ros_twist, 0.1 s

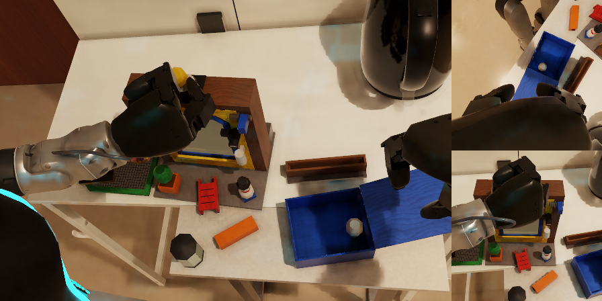R 253 -267 188, -25 25 -94, 74 67 -2, 32, tips -30 63 127, -27 102 122, -56 44 54. L 356 39 242, 98 10 -16, 8 -99 -12, 22, tips 7 71 130, 3 99 133, 43 41 59. Camera 22 -196 708, 44 27 -86, 21 -96 -20

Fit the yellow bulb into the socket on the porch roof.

right_twist: {linear: {x: 0.000, y: 0.000, z: 0.000}, angular: {x: 0.00, y: 0.00, z: 0.00}}
right_gripper: {position: 0.031}
right_thumb: {thumb_x: 0.000, thumb_y: 0.000, thumb_z: 0.000}
right_index: {index_x: 0.000, index_y: 0.000, index_z: 0.000}
right_middle: {middle_x: 0.000, middle_y: 0.000, middle_z: 0.000}
left_twist: {linear: {x: 0.018, y: 0.000, z: -0.002}, angular: {x: 0.02, y: 0.26, z: 0.00}}
left_gripper: {position: 0.000}
left_thumb: {thumb_x: 0.000, thumb_y: 0.000, thumb_z: 0.000}
left_index: {index_x: 0.000, index_y: 0.000, index_z: 0.000}
left_middle: {middle_x: 0.000, middle_y: 0.000, middle_z: 0.000}
